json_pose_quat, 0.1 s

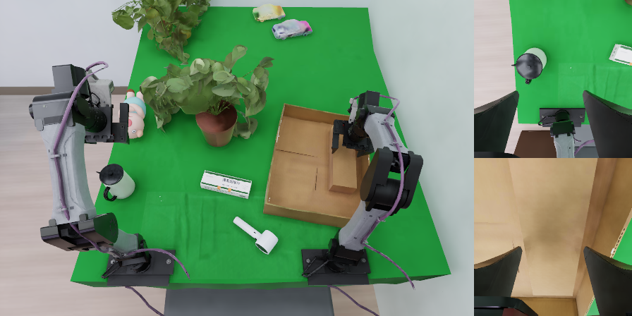R 363 -388 84, 27 -5 -96, -17 -99 0, 86. L 270 351 307, 47 0 -88, -1 -100 -1, 87. Camera -168 14 974, 49 -1 -87, -1 -100 1
{"right": {"position": [0.363, -0.388, 0.084], "rotation": [0.011, 0.987, -0.083, 0.140], "gripper": 0.086}, "left": {"position": [0.270, 0.351, 0.307], "rotation": [0.002, -0.970, 0.004, -0.244], "gripper": 0.087}}

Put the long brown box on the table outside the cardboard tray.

{"right": {"position": [0.362, -0.388, 0.073], "rotation": [0.011, 0.989, -0.083, 0.121], "gripper": 0.087}}
